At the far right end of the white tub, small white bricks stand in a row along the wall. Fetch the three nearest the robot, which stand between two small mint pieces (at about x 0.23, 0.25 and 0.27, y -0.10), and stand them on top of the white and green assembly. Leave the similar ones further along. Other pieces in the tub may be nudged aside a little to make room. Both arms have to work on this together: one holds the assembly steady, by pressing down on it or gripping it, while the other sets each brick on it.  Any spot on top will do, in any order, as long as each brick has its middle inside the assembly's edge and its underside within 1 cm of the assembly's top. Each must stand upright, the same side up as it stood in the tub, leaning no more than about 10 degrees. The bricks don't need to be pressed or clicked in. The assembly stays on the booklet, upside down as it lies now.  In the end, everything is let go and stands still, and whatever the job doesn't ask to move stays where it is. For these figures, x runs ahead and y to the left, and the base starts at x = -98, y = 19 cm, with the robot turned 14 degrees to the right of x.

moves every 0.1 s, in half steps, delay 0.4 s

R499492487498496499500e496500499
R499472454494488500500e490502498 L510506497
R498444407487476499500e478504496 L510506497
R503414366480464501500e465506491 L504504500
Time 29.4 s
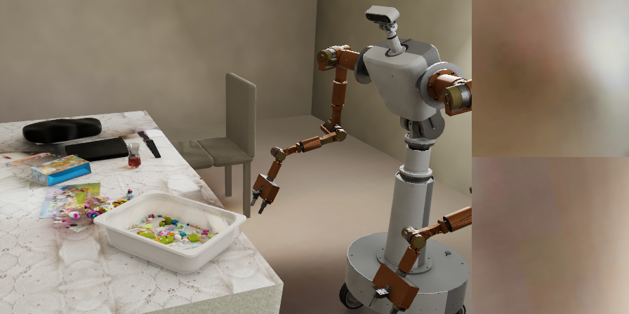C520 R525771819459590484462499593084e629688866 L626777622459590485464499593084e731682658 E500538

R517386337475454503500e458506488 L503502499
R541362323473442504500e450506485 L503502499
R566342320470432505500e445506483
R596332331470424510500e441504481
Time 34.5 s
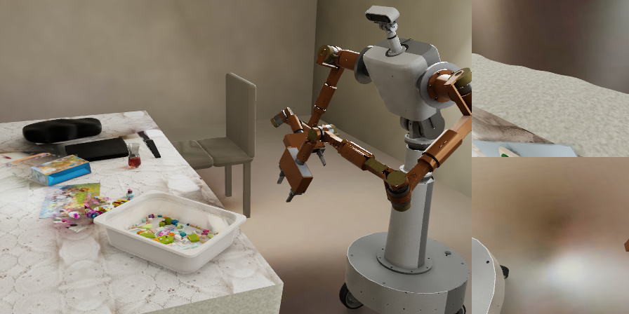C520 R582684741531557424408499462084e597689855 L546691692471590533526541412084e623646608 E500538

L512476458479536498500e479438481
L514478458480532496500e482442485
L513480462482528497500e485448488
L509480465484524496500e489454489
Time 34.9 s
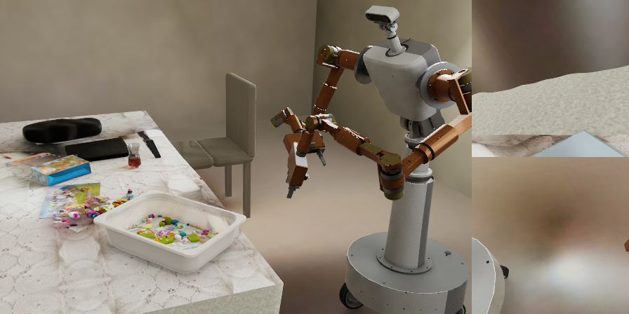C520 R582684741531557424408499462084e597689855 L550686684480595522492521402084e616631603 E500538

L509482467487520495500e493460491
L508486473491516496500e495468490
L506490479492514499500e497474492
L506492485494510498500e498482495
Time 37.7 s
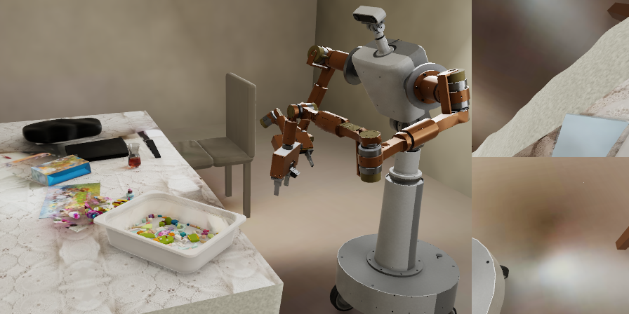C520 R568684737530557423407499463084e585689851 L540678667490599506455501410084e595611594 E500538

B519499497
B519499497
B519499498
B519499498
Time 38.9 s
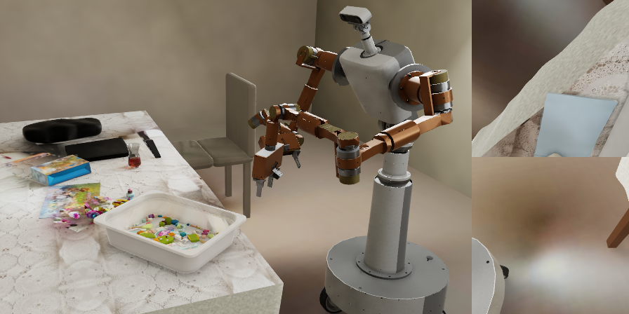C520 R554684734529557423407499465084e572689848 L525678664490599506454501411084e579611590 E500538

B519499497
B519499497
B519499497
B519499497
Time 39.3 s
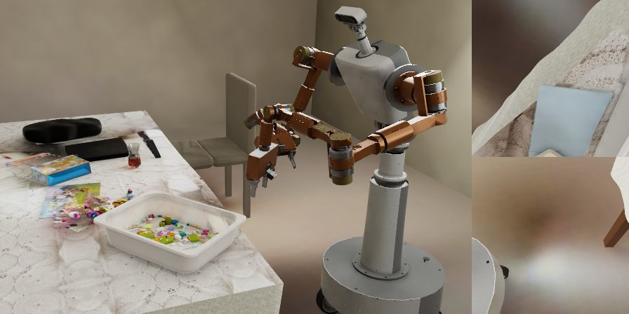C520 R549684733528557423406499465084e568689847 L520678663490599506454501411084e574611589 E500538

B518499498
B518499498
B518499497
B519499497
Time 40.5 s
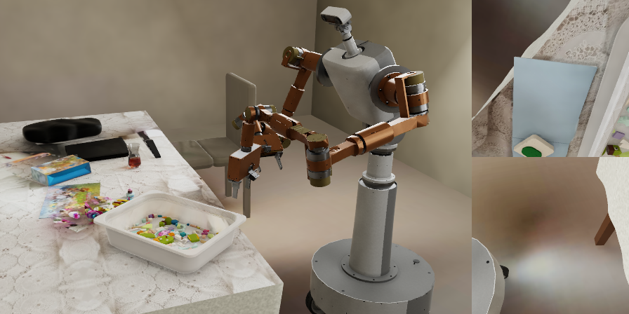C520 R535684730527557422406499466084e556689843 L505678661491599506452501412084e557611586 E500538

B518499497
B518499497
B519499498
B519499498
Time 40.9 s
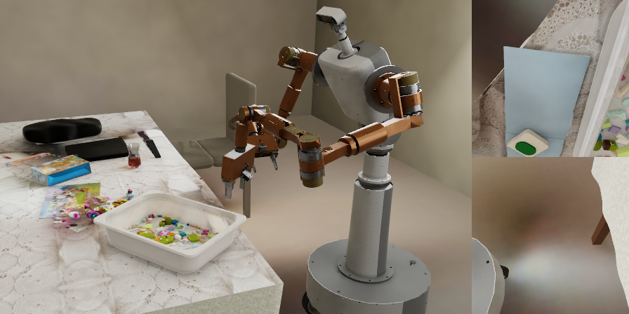C520 R530684729527557422406499467084e552689842 L500678660491599506452501412084e552611585 E500538

B519499497
B519499497
B519499497
B519499497
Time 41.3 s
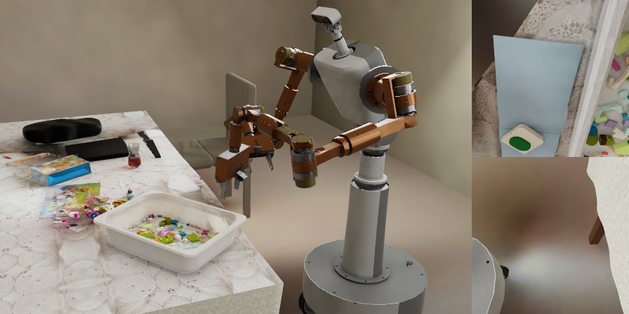C520 R526684728526557422405499467084e547689841 L495678659491599506451501413084e546611584 E500538

B519499498
B519499498
B519499498
B519499497
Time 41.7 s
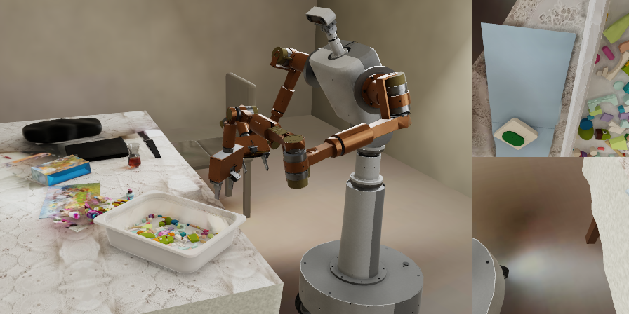C520 R521684727526557422405499468084e543689840 L490678659491599506451501413084e541611583 E500538

B519499497
B518499497
B518499497
B518499497
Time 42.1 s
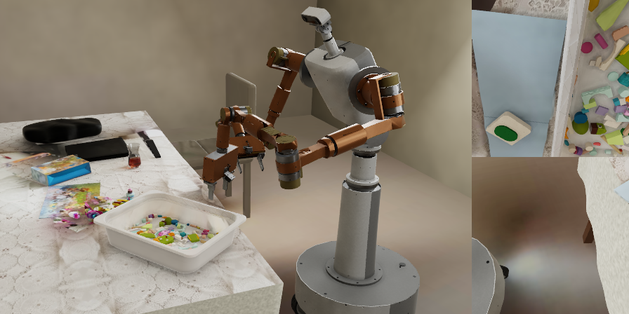C520 R516684726526557422405499468084e539689839 L484678658491599506451501413084e535611582 E500538

B519499497
B519499498
B519499498
B519499498
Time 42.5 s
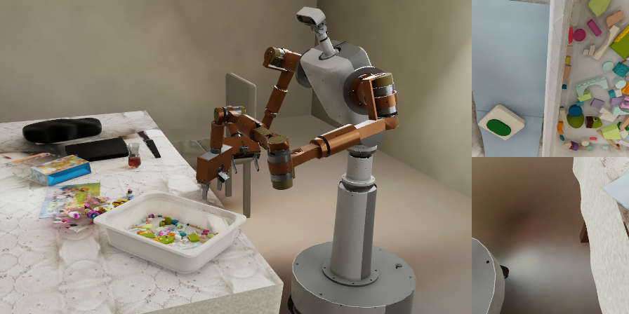C520 R511684726525557422405499469084e535689838 L479678657491599506450501413084e530611581 E500538

B519499497
B519499497
B519499497
B519499497
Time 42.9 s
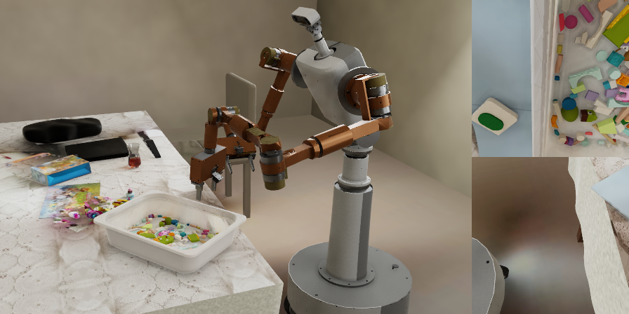C520 R507684725525557422405499469084e531689838 L474678657491599506450501414084e524611580 E500538

B519499497
B519499497
B519499498
B519499498
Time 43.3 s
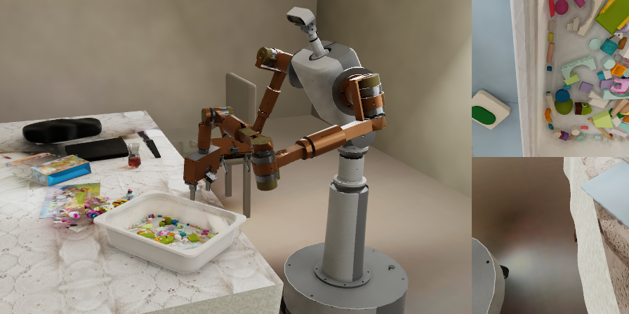C520 R502684724524557421405499470084e526689837 L469678656491599506449501414084e519611579 E500538

B519499498
B519499497
B518499497
B518499497
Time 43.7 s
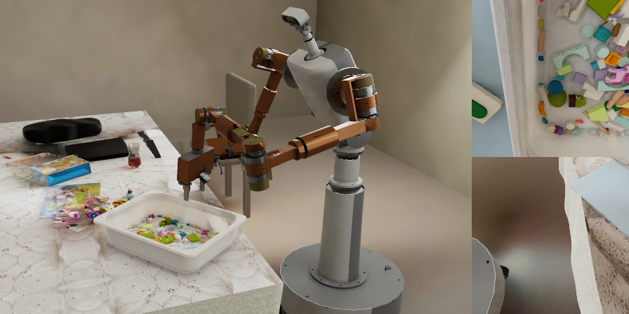C520 R497684723524557421405499470084e522689836 L464678655491599506449501414084e513611578 E500538

B518499497
B519499497
B519499497
B519499497
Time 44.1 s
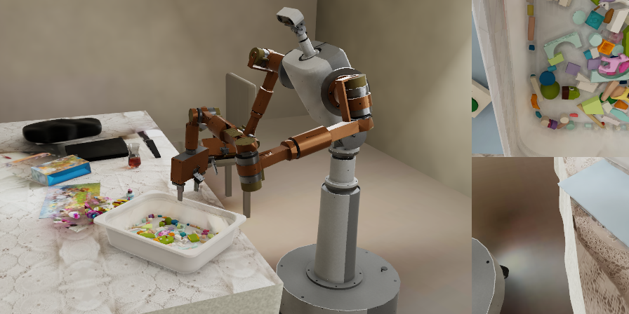C520 R492684723524557421404499471084e518689835 L459678655491599506448501414084e508611578 E500538

B519499498
B519499498
B519499497
B519499497
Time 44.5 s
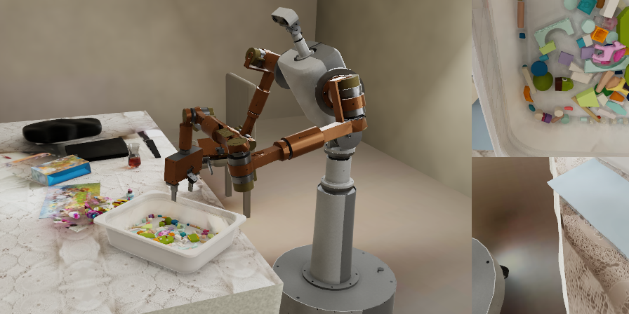C520 R488684722523557421404499471084e514689834 L454678655491599506448501415084e502611577 E500538

B519499497
B519499497
B519499498
B519499498
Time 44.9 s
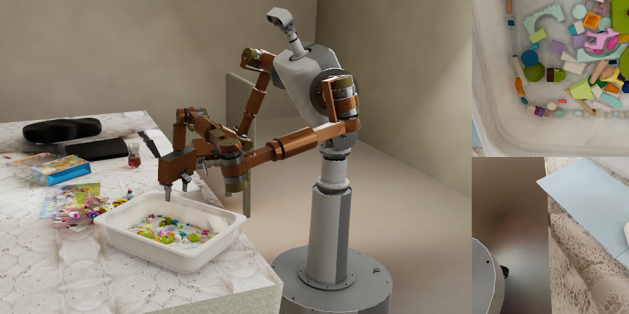C520 R483684721523557421404499472084e510689833 L449678654491599506447501415084e497611576 E500538

B519499497
B519499497
B518499497
B518499497
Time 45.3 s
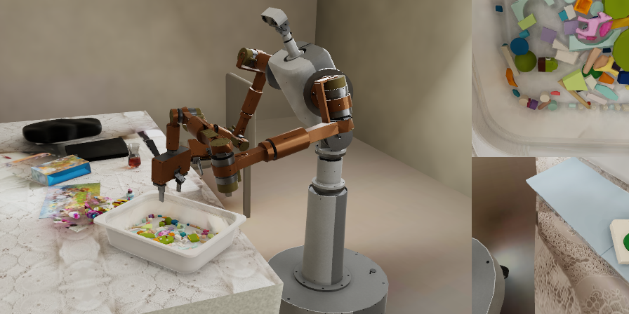C520 R478684721522557421404499472084e505689833 L443678653491599507447501415084e491611575 E500538

B518499497
B519499497
B519499498
B519499498
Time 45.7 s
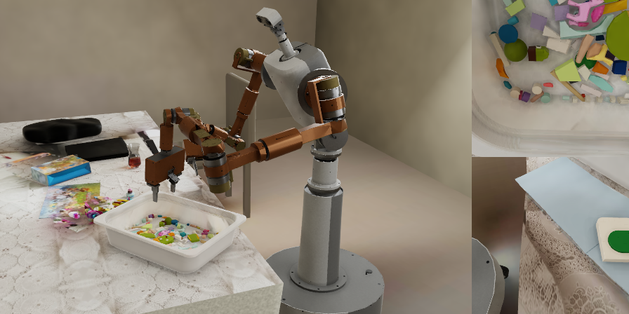C520 R473684720522557421404499473084e501689832 L438678653491599507447501415084e486611575 E500538

B519499497
B519499497
B519499497
B519499497
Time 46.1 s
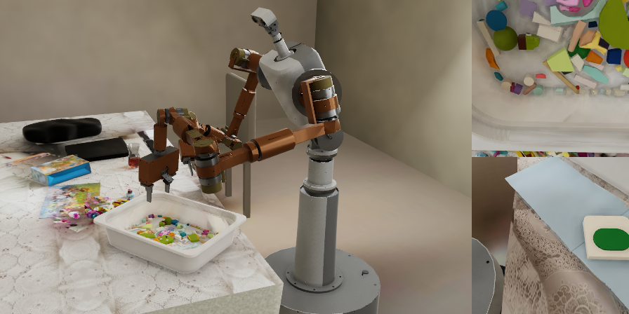C520 R468684720522557421404499473084e497689831 L433678653491599507446501416084e480611574 E500538

B519499498
B519499498
B519499497
B519499497
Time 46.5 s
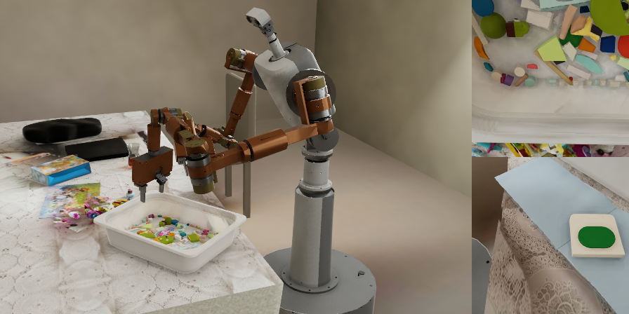C520 R464684719521557421404499474084e493689830 L428678652491599507446501416084e475611574 E500538

B519499497
B519499497
B519499498
B519499498
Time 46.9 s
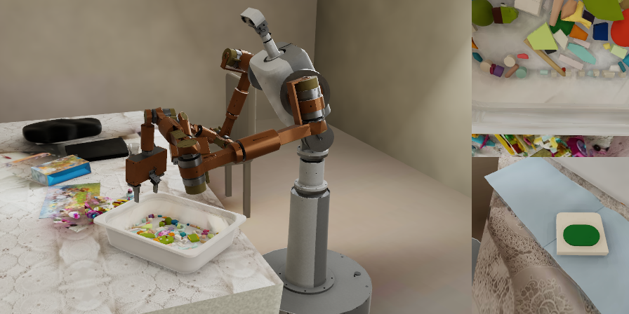C520 R459684718521557420403499474084e488689830 L423678652491599507445501416084e469611573 E500538

B514499498
B508499499
hold
hold
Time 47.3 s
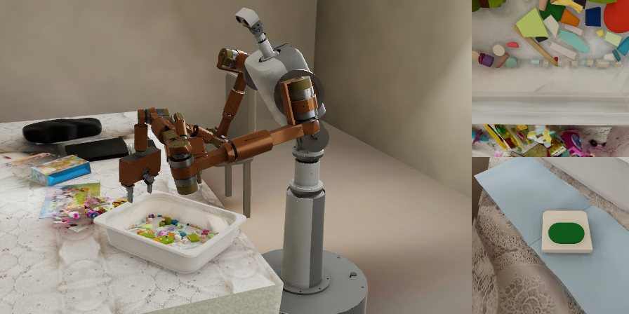C520 R454684718520557420403499475084e484689829 L418678652491599507445501417084e464611572 E500538

hold
R499510496 L498512501500500500460
R500518490 L495524505500500500460
R502518490 L496528509500500500460
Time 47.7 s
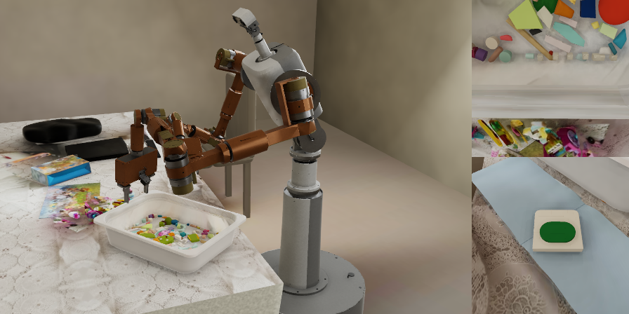C520 R452684718520557420403499475084e482689829 L415678651491599507445501417084e461612572 E500538

R502514492 L498522508500500500466
R502516492 L499520506500500500483
R500518490 L496524507500500500495
R500518490 L496528507
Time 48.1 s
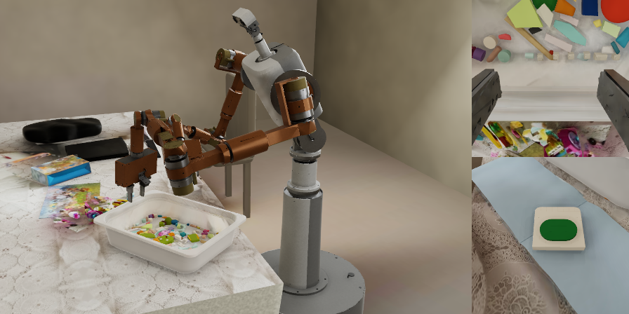C520 R452686717521557421403500474084e483689829 L415680652491599507444501417040e461612573 E500538

R502514492 L497522505
R502514492 L497522505
R500518490 L496524507
R500520490 L496528507
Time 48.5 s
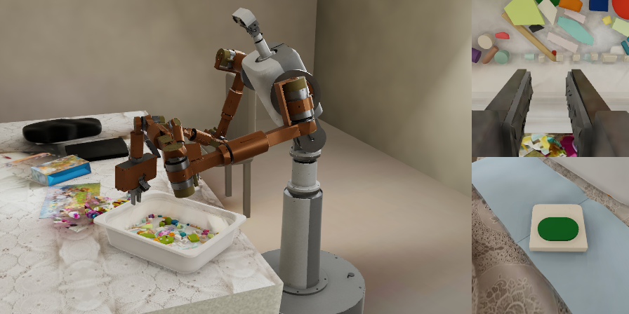C520 R452689715521557421403500474084e484689828 L414685654491599507445501417016e461615574 E500538

R502514492 L497522505
R502514492 L499520506
R500516490 L496522507
R500516492 L496524507
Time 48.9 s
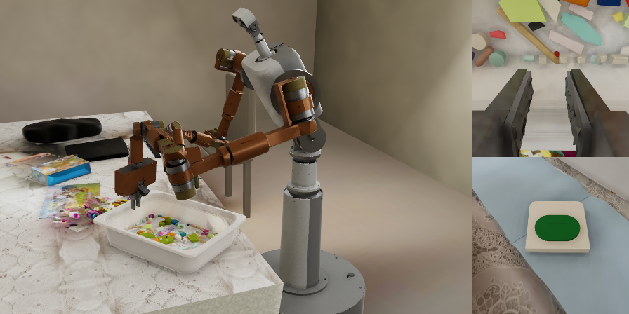C520 R452693713521557421403500474084e485690828 L413690655491599507445501417016e461617576 E500538

R502514492 L497522505e496500509
R501508494 L499514504498498500500e494496507
R501508496 L499512504
R499510496 L497514505
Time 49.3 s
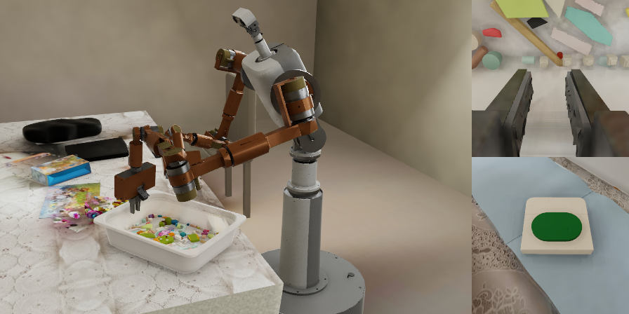C520 R452696711521557421403500474084e486690827 L412695656491599507445501417016e460619578 E500538

R501510494 L499514504
R501510494 L499512504
R501510496 L499512504
R501508496 L499512504
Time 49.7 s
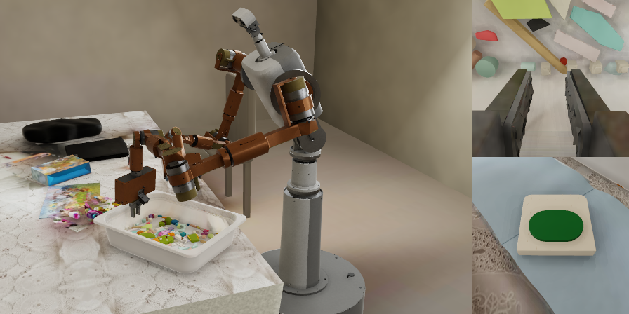C520 R452698710521557421403500474084e487690826 L412698657491599506445500416016e460620580 E500538

R501506496 L499512504
R501506496 L498510501
R501506496 L500506502
R499506496
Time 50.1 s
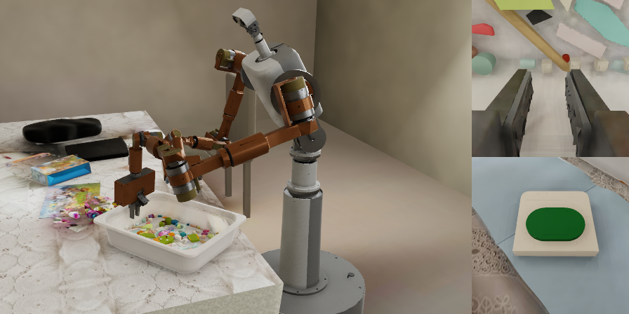C520 R452700709521557421403500474084e488690826 L411700658491599506445500416016e460621581 E500538

R501506496 L500502500
R500506498
R500506498 L500504500
R500504498 Le497490497
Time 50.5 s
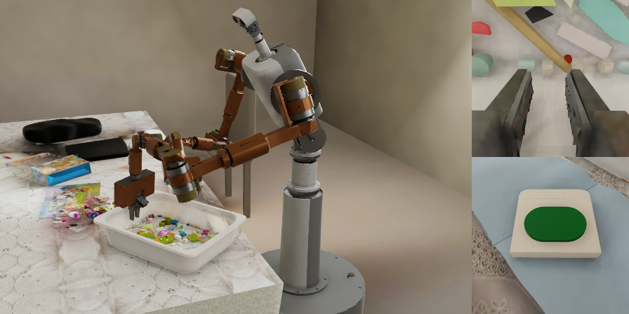C520 R452701708521557421403500474084e488690826 L411702659491599506445500416016e460621582 E500538

R500504498 Le497488497
R501504496
R501504496 L500502500
R500504498
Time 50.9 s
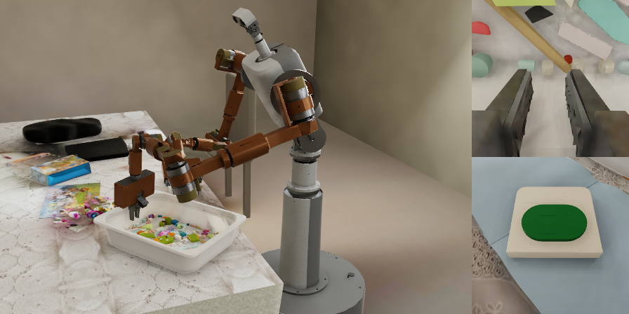C520 R452702707521557421403500474084e488690825 L411703659491599506445500416016e460621582 E500538

R500506498
R500506498 L500502500
R500504498 L500504500
R499504498
